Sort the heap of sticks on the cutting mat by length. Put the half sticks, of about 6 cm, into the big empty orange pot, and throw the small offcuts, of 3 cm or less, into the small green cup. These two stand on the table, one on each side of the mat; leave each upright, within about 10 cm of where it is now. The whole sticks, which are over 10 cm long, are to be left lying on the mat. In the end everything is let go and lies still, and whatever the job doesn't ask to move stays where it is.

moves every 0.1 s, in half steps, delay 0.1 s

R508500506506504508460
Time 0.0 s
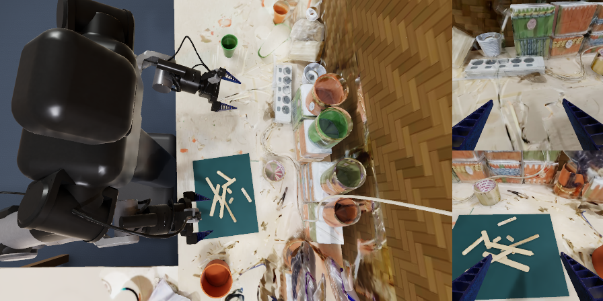C580 R482751242583555507509498400104e363692234 L507757354594530484485497401103e381705373

R516502509513510515460
R541496520522522529460
R553500527530530541460
R568496535534538544461e683624513
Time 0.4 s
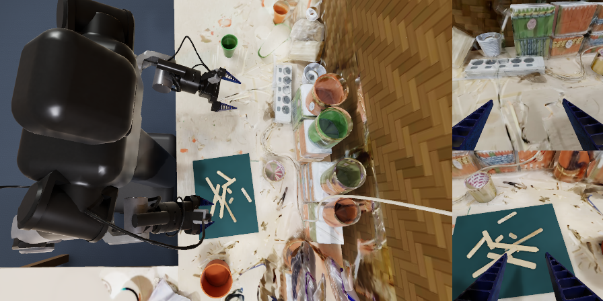C580 R486753245570571505494512401043e377703237 L507757354594530484485497401103e381705373

R572500536533544548477e717602505
R574508534525546549492e725568522
R572512536522546547500
R566522535518548547500
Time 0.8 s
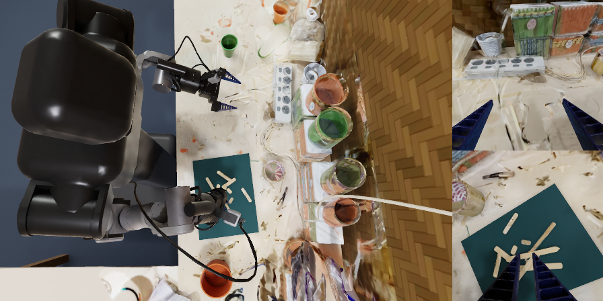C580 R498756252542591503455523413020e415717237 L507757354594530484485497401103e381705373

R564528533514550547500e687450388
R561536519503552550500e681428407
R561540519499554552500e665424486
R547530512498538538500
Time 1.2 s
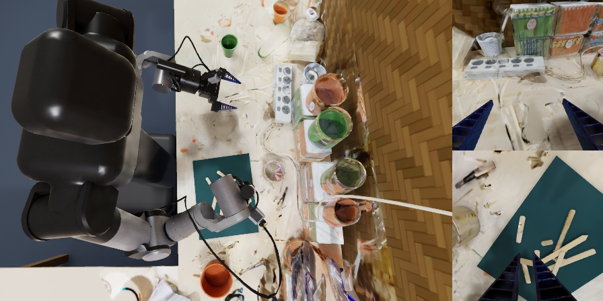C580 R510762259510599500422508438020e446710231 L507757354594530484485497401103e381705373

R527520513499524524500
R512510505499512512500
R506502502e514488493
Re503494486
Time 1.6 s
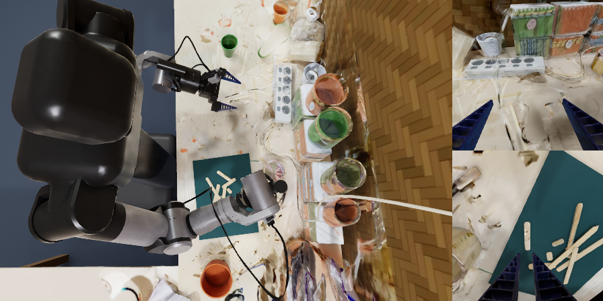C580 R513765261499600500415499447020e458704235 L507757354594530484485497401103e381705373

hold
hold
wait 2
R500516498
R498534496
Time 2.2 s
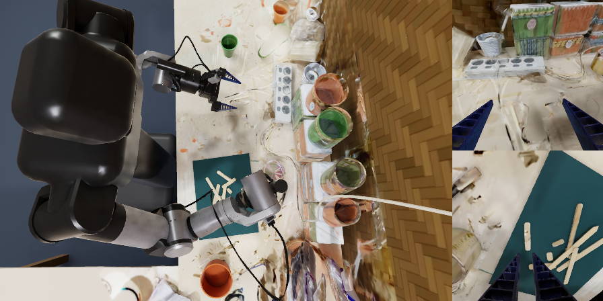C580 R514766261500600500416500446020e458703233 L507757354594530484485497401103e381705373

R494550494
R494554494e495498480
R494538496e501492476
R498518492
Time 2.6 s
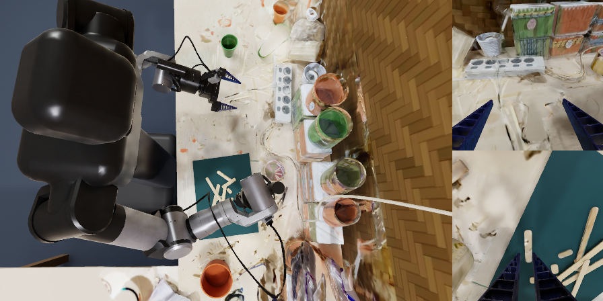C580 R513775260499600500415499447020e457703232 L507757354594530484485497401103e381705373

R500508502
R500508500
R498506500e503494488
R498502500e503494488
